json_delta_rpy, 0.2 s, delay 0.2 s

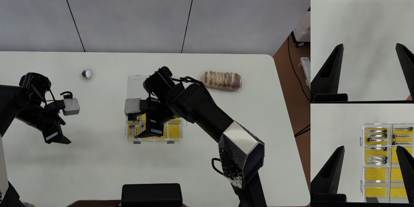R 282 23 144, 0 55 -83, 100 -1 0, 68. L 274 260 98, 0 -30 -95, -91 -40 13, 69. Camera 11 8 850, 43 -4 -90, -1 -100 4

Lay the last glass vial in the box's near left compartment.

{"right": {"position": {"x": -0.1, "y": -0.1, "z": 0.3}, "grip": 0.72}, "left": {"grip": 0.73}}
